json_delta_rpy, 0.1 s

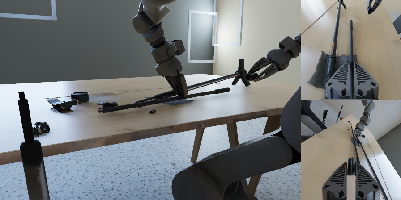R 370 -451 96, 52 66 -55, 81 -16 57, 33. L 529 -127 35, -6 -56 -83, -99 11 0, 14. Camera -95 773 206, 65 -74 -18, -75 -66 0

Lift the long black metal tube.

{"right": {"grip": 0.00}, "left": {"position": {"x": -5.8, "y": 5.2, "z": 4.1}, "rotation": {"roll": -0.1, "pitch": 0.3, "yaw": -0.3}, "grip": 0.00}}
